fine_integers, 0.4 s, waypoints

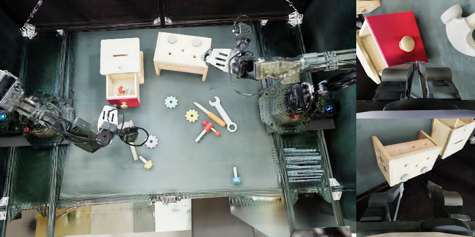R 123 -154 236, 58 46 -67, -3 83 55, 43. L 17 197 70, 72 -13 -68, -62 31 -72, 0. Camera -308 -23 995, 29 -2 -96, -6 -100 0
12279,-15385,23649,2029,24197,7405,4317,1725,19652,6985,-13820,20276,-7500,0

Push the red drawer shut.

12288,-15319,22266,1965,24320,6963,4328,8591,20169,5811,-13507,20053,-7466,0
